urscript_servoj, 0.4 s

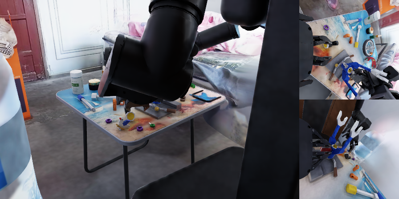R joints -31 -20 54 -53 -28 26 79, 351 -27 80, -40 84 -36, 70 3 -72, 16. L joints 21 35 -23 -122 25 47 2, 320 125 57, 53 -40 -75, -56 -82 4, 46. Camera -349 657 461, 69 -61 -40, -66 -75 0
servoj([-0.5355, -0.3407, 0.9457, -0.9271, -0.4961, 0.4575, 1.3757]) # right
rq_move(215) # right
servoj([0.3697, 0.6181, -0.4013, -2.1280, 0.4326, 0.8122, 0.0278]) # left
rq_move(142) # left

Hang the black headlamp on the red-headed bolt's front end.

rq_move(255) # right
servoj([0.3970, 0.5795, -0.3665, -2.1266, 0.4410, 0.8269, 0.0895]) # left
rq_move(141) # left
